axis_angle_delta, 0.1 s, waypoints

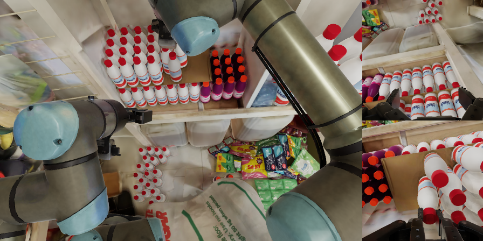R 631 202 749, 34 -1 -94, 0 100 -1, 21. L 374 308 738, 48 0 -88, 1 100 1, 87. Camera 167 103 1252, 35 11 -93, 12 -99 -7

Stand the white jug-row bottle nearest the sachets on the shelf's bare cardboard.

right position: 0.7 0.3 -0.2; rotation: 0.15 -0.14 -0.98 0.6; gripper: 0.0
left gripper: 8.7
